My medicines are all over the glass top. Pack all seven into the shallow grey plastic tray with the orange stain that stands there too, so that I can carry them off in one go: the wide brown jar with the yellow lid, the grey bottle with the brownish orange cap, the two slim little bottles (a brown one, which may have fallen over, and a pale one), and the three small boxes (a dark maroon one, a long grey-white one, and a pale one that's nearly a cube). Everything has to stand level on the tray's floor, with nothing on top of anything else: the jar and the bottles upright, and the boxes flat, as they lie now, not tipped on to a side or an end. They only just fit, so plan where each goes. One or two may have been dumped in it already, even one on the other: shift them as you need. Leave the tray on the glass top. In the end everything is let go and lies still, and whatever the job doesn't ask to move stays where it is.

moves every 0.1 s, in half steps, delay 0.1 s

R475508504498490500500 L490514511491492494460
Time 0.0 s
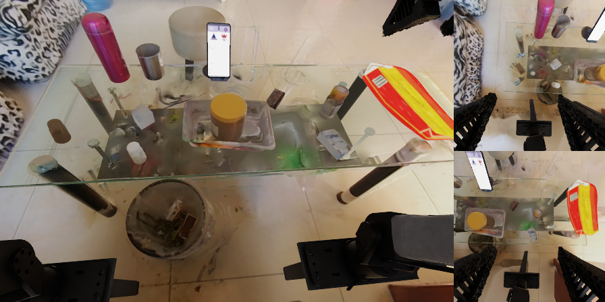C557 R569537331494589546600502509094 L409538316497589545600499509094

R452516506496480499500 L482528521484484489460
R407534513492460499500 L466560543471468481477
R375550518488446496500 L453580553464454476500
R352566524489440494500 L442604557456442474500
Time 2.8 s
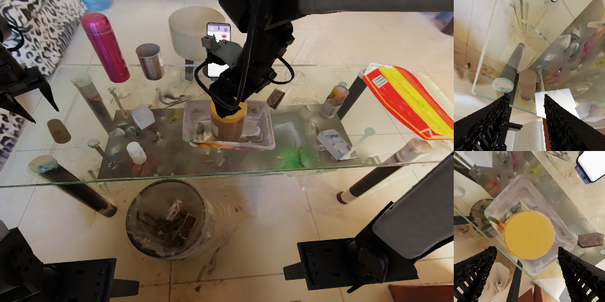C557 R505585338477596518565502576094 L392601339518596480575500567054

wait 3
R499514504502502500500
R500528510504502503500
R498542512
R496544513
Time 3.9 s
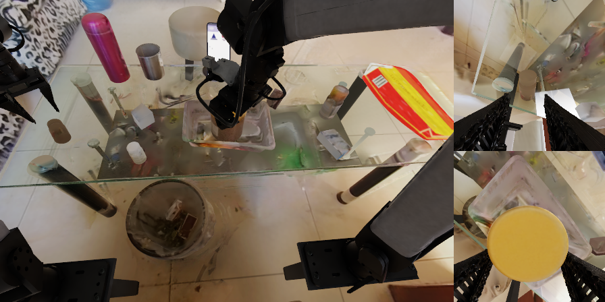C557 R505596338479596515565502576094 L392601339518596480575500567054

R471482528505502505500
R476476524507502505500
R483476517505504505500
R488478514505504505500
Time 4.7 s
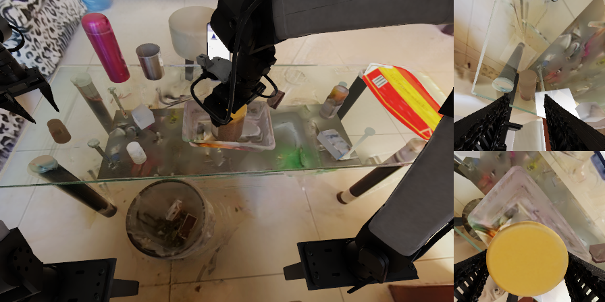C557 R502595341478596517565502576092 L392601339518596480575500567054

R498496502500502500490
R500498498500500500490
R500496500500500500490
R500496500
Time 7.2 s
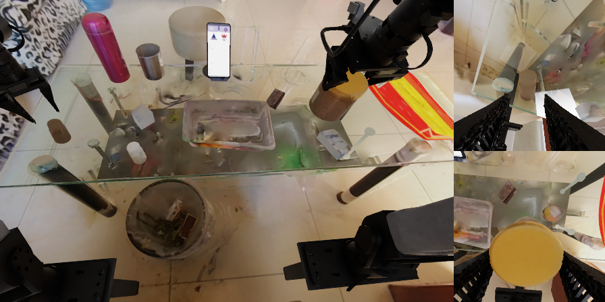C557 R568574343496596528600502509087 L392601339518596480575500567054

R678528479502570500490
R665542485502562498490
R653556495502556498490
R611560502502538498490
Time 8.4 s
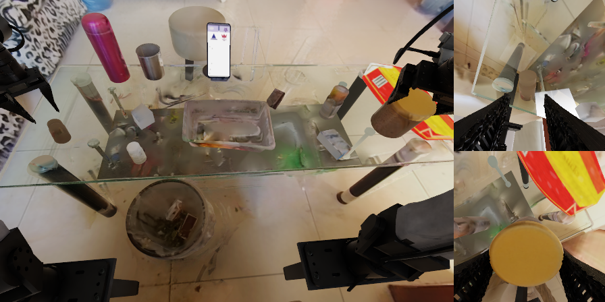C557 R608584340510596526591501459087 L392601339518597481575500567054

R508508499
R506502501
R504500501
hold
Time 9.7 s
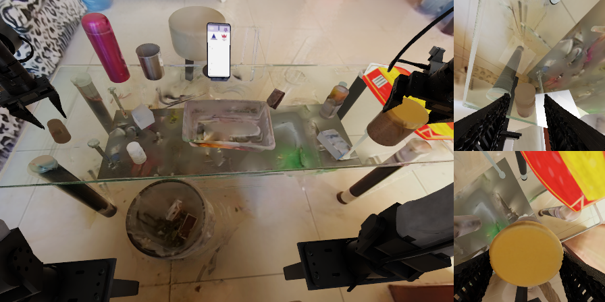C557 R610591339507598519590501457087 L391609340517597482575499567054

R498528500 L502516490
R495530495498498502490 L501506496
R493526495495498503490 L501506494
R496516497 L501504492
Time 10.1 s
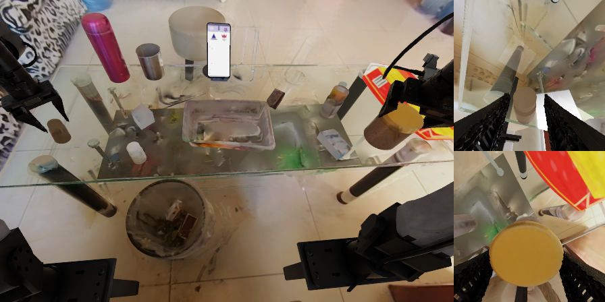C557 R609595339507598518590501457087 L391611340517597482575499567054

R496510499 L501504492
R496510499 L501504492498502500465
R496510499 L501502494498500500465
R496510499 L501500496498500500481
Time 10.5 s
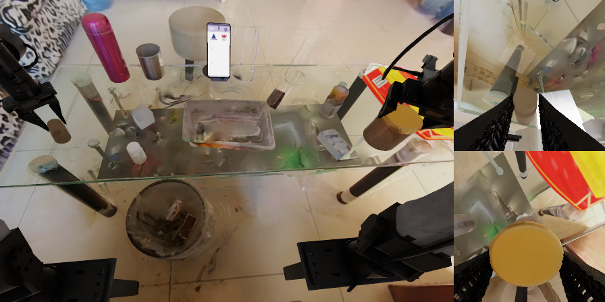C557 R609595338507598518590501457087 L392612339517597481575499567027

R496510499 L500500498500500500492
R496510499 L498500498500500500492
R496510499 L498500498500500500492
R496510499 L500500498
R496510499
R496508499
R496508499
R496508499
R496508499
R496510499
R496510499
R496508499498498502514 L500490498
R496508499498498502508 L500480498
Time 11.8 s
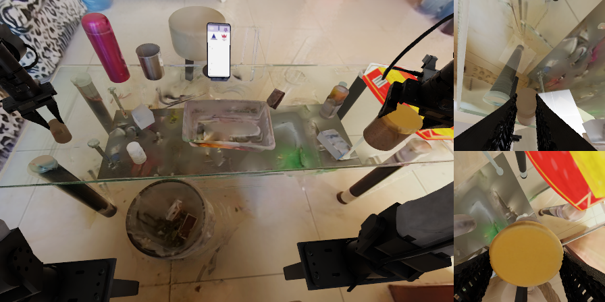C557 R609595339507598518590501457087 L392612339517597481575499567027

R496508497498498502506 L500466498
R495500495 L500452498
R494476497 L500434500510502502490
R494456497 L499416506524504504490
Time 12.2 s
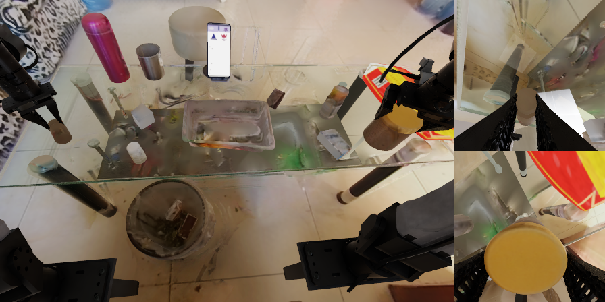C557 R609597339507598517590501457093 L392612339518596480575500567027

R496428497 L500404514545508510490
R498400500 L498400522564512515490
R485394504 L495410540582516520490
R467400501497500504500 L494422558594520522490
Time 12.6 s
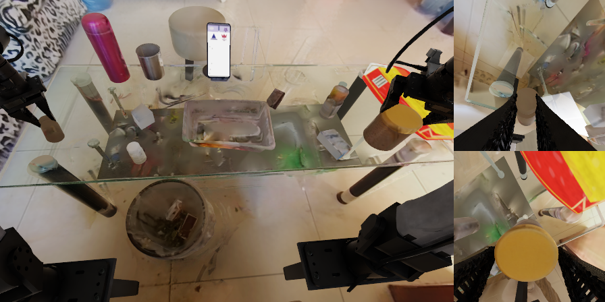C557 R611590341507598518590501457093 L393603335514599493577494563027

R427420510495500507500 L492432570599522525490
R392436527492500511500 L489434577601524529490
R357462543488500512460 L486430585600526531490
R346482549486504514460 L483422590602526535490
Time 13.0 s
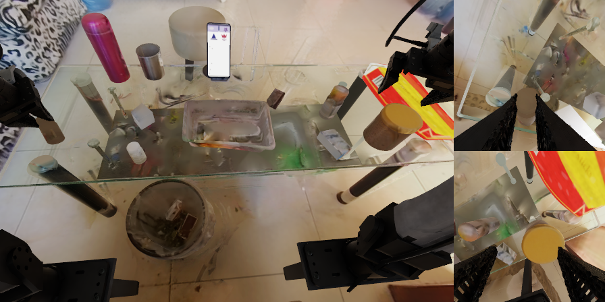C557 R601580347505598519592503460084 L395601334506597525583481552027

R345508553482512513477 L483416592601526537490
R347522552480516511500 L483410588599526541490
R353530553481520507500 L483404588596526542490
R357532555481524505500 L482398586594526544490
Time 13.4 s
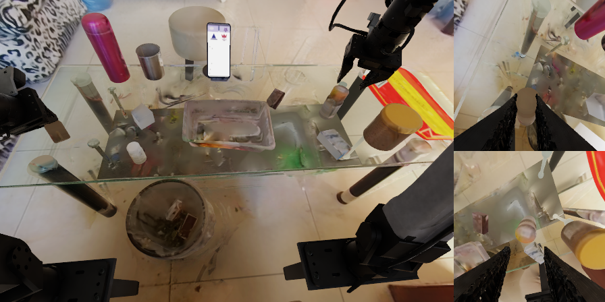C557 R574584358498599512593506463053 L396602336499584555590477537027

R363544554482526501500 L482394584592524544490
R368552551482528499500 L483392578590522545490
R388564538482528497500 L486394573586522545490
R406568529485528495500 L487398567582520544490
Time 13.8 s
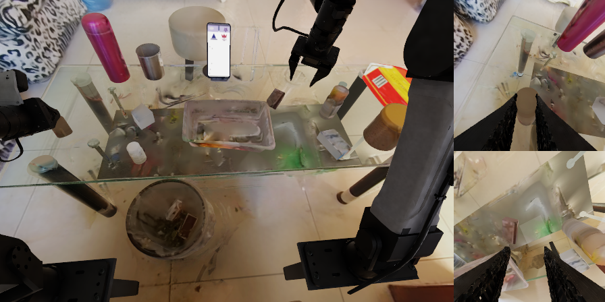C557 R550594371497600506590506457053 L395601341494564576596482523027

R445558511487524496500 L488410563574518541490
R471548501491518494500 L491414555569518538490
R492520499495514495500 L492416549559516534490
R498502502501510496500 L493422541550512529490
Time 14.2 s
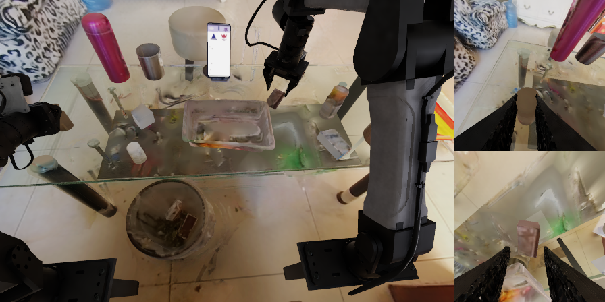C557 R540605373498600500586502449053 L394601345492546588599490514027

R498498502501506496500 L496424534543510523490
R498496500 L497426530536508518490
R498496498 L498430526532508515490
R499496496 L498434524528508513490
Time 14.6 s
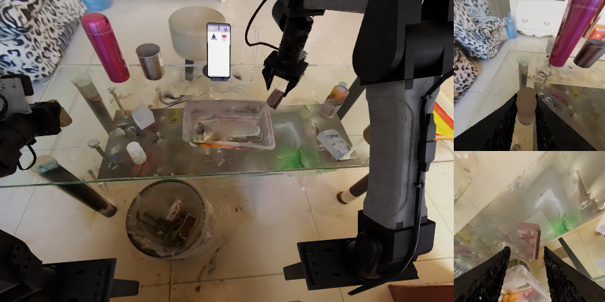C557 R540606374498600500585502447053 L394599346492538592599495511027

R499496496 L500440522524508512490
R499496496 L501446520523506510490
R498496498 L499450520521506510490
R500496498 L497456518517504509490
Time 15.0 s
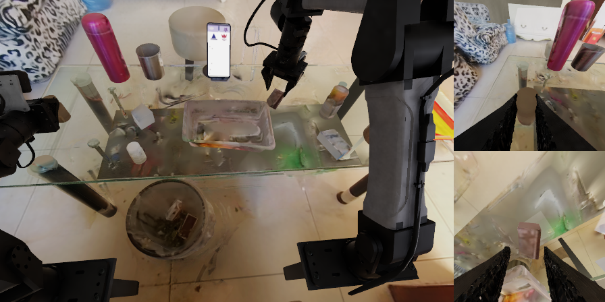C557 R540606374499600501584501446053 L394596347493533594600496509027

R501498496 L496466513513502506490
R501500494 L494476511510500504490
R501502492 L494480509506500503490
R501502494 L495488505
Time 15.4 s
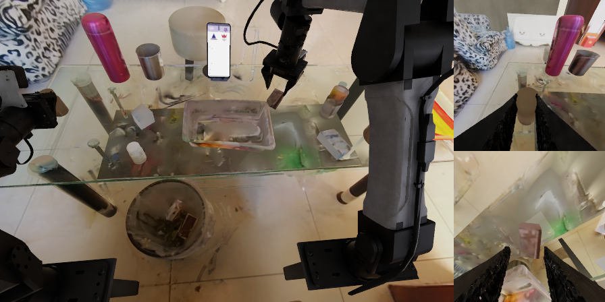C557 R540605374500600501584501446053 L394592349493527596600499507027

R501502496 L498496502
hold
hold
hold
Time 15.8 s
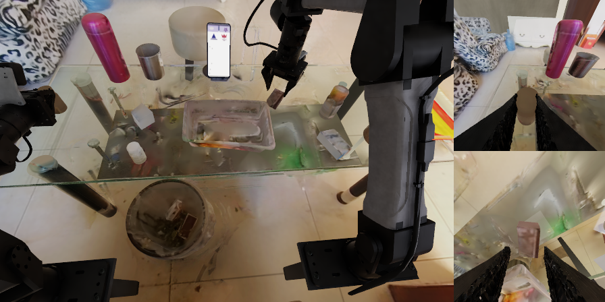C557 R540605373500600500584500446053 L394591350493526596600499507027

R499510506502498502500 L498506502502498500490
R500518510504496503500 L497512504506498503490
R500528510 L495526503506498503490
R501534508 L498542502
R499538504502496502500 L500546498
R500538498500496502500 L500540498500498500490
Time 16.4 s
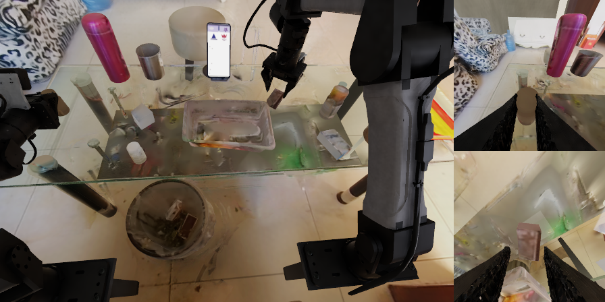C557 R540607373500600500584500446053 L393595350493525596600499507027

R500530500 L501536494
R500522502 L503536492496498499490
R499516506 L503530492
R499514506 L503522492
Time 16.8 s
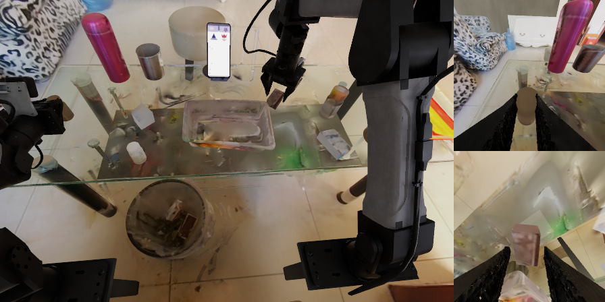C557 R540610373500600498584499446053 L393599350493526596600499507027

R499514506 L503518494
R499514506 L503518492
R499512504502498502468 L503520492
R499508504502498502468 L503520492
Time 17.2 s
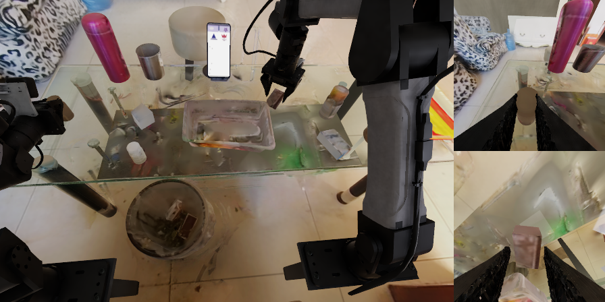C557 R540611373500600499585500447046 L393599350493525597600499507027

R500504502502500502483 L503518492
R500504500500500502492 L503514494
R500504500500500502492 L503510494
R498504498500500502492 L501510494
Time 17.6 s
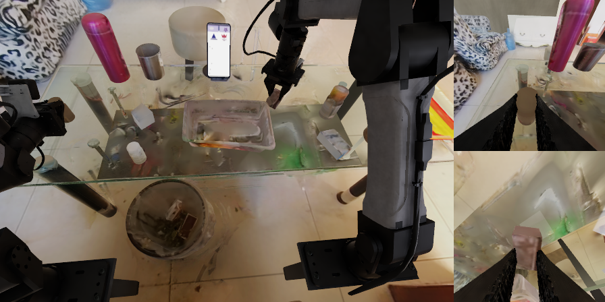C557 R540611373500600499585500447029 L393600350493525596600499507027

R498504498 L501510494
R500504498 L501510496
R500504498 L501510496
R500504498 L500510498
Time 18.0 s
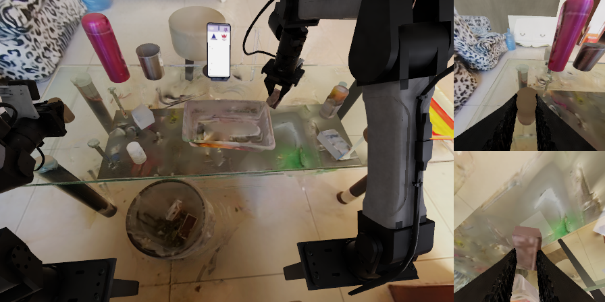C557 R540611373500600499585500448029 L394600350493525596600499508027

R498504498 L500510498
R498504498 L500510498
R500504498 L498510498
R500504498 L498510498
R500504498 L498508498
R499504496 L500510498
R500504498 L500508498
R500504498 L500508498
R500504498 L500508498
R498504498 L500508498
R498504498 L500508498
R500504498 L500508498
R500504498 L500508498
R500504498 L500508498
R499504496 L500508498
R500504498 L500508498
R500504498 L500508498
R501504496 L500508498
R498504498 L500508498
R499504496 L500506498
R501480496 L500506498498500498515
R500454498 L500504498498500498515
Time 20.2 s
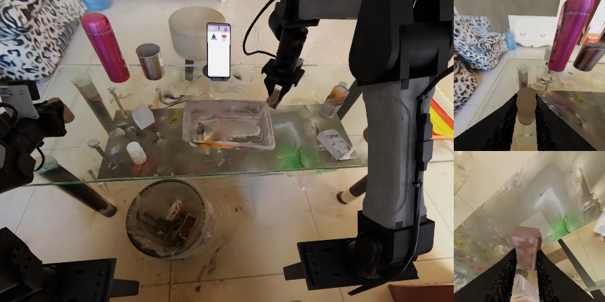C557 R540611373500600500585500448029 L393601349492526596600499508028

R500418498 L500502500500502498511
R500382500 L500466510513504504500
R489376490500498500490 L499430518521504508500
R482386473496496499490 L497412518521504510500
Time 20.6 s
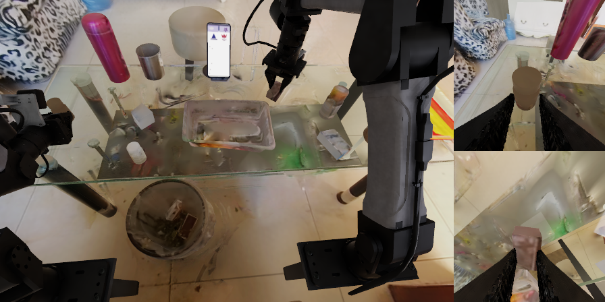C557 R540603376499600503585502448029 L394608347492536593599496510040

R455412440490486498490 L497388518521504510500
R424420420492478499490 L497372516519504507500
R389432402496466499490 L504392511509504506500
R370434391500460500490 L511418508499506504500
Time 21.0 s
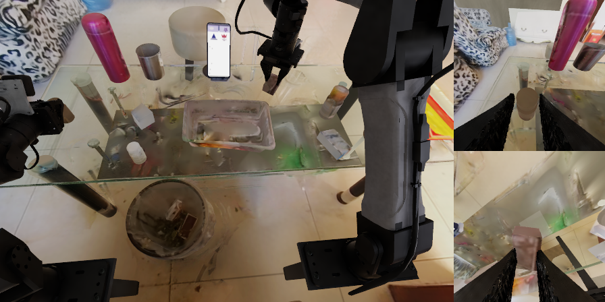C557 R530597369500600498590499457029 L394594348492530595600498509040

R366446389502458502490 L519444509487508504500
R369458399504458503490 L525456508479510507500
R373476408505458505490 L535462510472512508500
R372486416507460505490 L537466506468514511500
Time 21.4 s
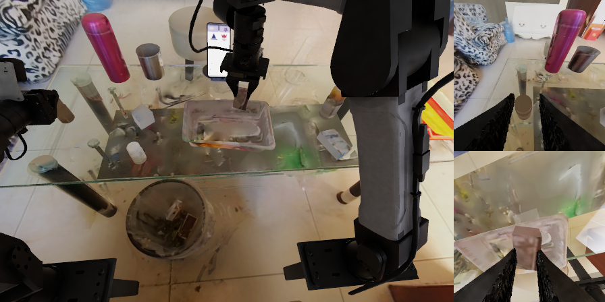C557 R507596351503600495598497481029 L397590348495540591600499506040

R385492426509464508490 L540474503462516512500
R393496438511468510490 L541480499459518513500
R426504457509478508490 L545484495455522515500
R449506475507488507490 L548486492451526516500
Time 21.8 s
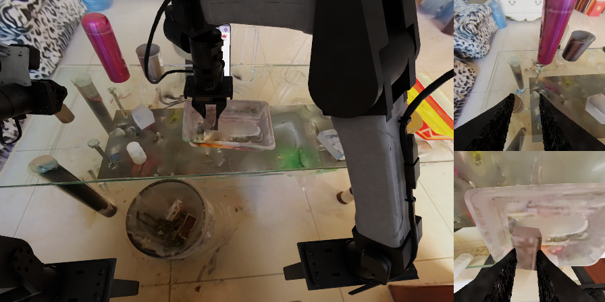C557 R491600339502600497600498500029 L402589349499557582600504498040

R473498493505496507490 L552486490448530520500
R486492500 L555488489444534521500
R493488503 L559504486438540522500
R496488499 L560520480429544523500
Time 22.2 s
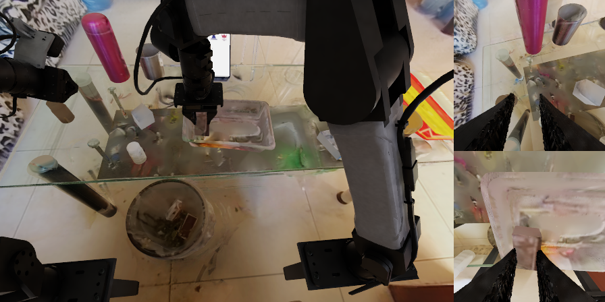C557 R487602338500600499600500504029 L410587350504576565598510482040

R496486499 L561528472425550524500
R498486498 L562526468423554524500
R498486498 L561526463427556524500
R498486498 L557526461427558522500
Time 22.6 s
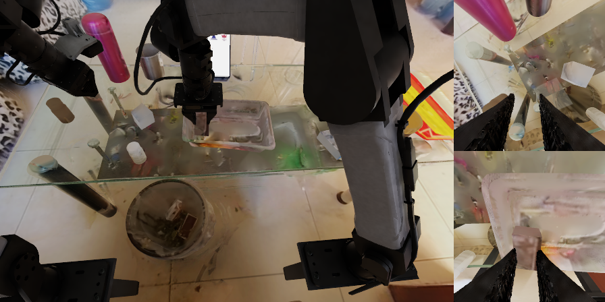C557 R486602338500600499600500504029 L420591351506594532588510454040

R498488500 L543530459440548518500
R498488500 L529528462451538514500
R498488500 L512516464468524509500
R498488500 L504500476483514505500
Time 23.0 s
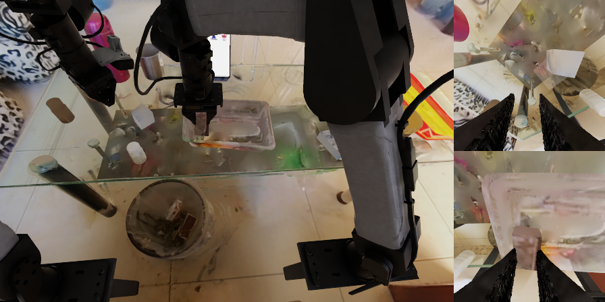C557 R486602338500600499600500504029 L427597349502600504575501433040

R500488500 L502490486491508503500
R498488500 L505486495
R500488500 L506486499
R500490500 L508488501
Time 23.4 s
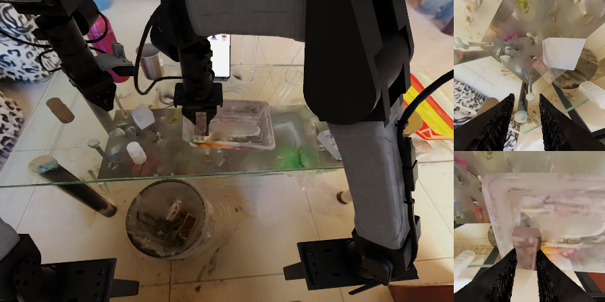C557 R486602338500600499600500504029 L427597346500600499572499431040

R500492498 L508492501
R500492498 L506498499
R500492500 L503502496
R500492500 L502502498
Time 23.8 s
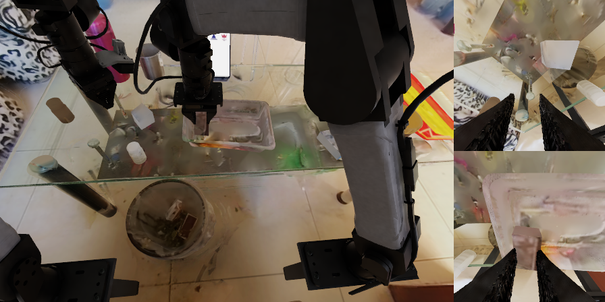C557 R486601338500600499600500503029 L428596346499600499571499430040

R498496500
hold
hold
hold
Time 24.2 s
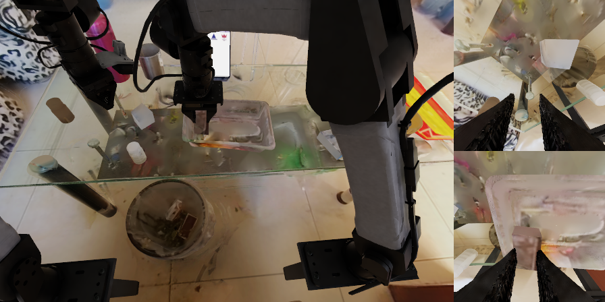C557 R486600338499600500600501503029 L428596346499600498571499430040

hold
R492512501
R486522500502498500490
R486534500
R488548502
R491556503
R500564500
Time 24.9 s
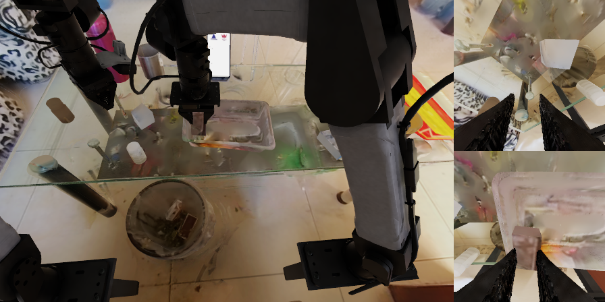C557 R485601337499600501600501504029 L428596346499600498571499430040

R504562499
R507558497498500498490
R502546500
R500538502
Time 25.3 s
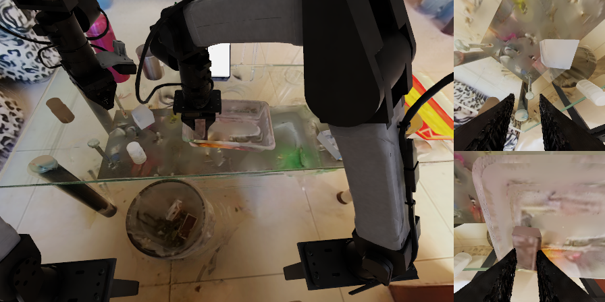C557 R486605336500600500600500504029 L428596346499600498571499430040

R499534504
R502534502
R502534500
R502534500
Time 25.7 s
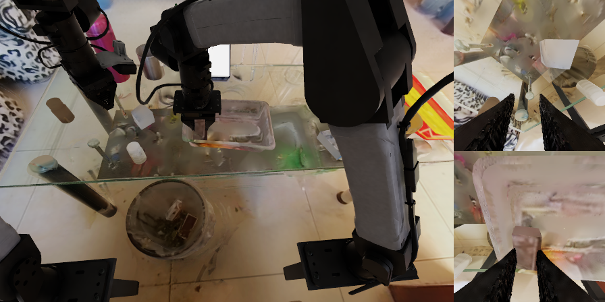C557 R485606336499600500600501504029 L428596346499600498571499430040

R502530500
R500524502
R502520500
R504518499
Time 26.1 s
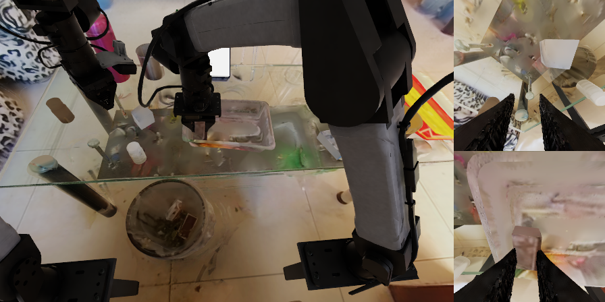C557 R485608337498600501600502504029 L428596346499600498571499430040

R505514497
R504508499
hold
hold
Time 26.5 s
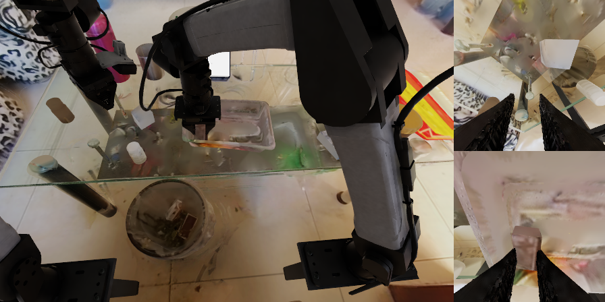C557 R485610336499600500600501504029 L428596346499600498571499430040

hold
R502498500500500500514
R502498500500500500511
R502498500500500500508
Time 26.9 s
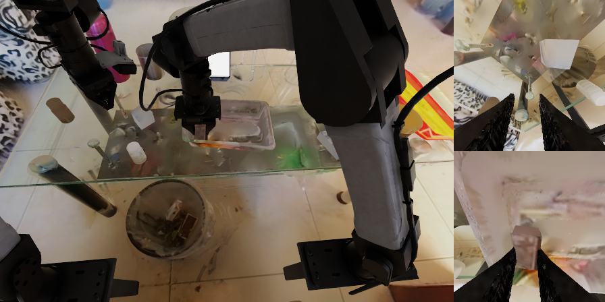C557 R485610336499600500600501504036 L428596346499600498571499430040

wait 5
R500486498
R500472498
R500454500 L520502503502500500526
R500434500 L542502505502500500526
